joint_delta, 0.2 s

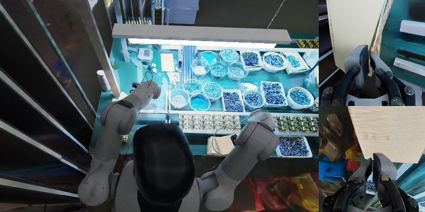R joints -120 75 54 -100 -64 -33 -36, 292 -529 127, -13 -13 -98, 97 21 -16, 0. L joints -41 -104 73 -74 -77 33 -60, 487 172 174, 9 47 -88, 6 -88 -46, 0. Camera -88 0 1198, 50 1 -87, 4 -100 2

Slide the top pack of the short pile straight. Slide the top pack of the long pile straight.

R504448464559513501471500 L551480504585551515449500
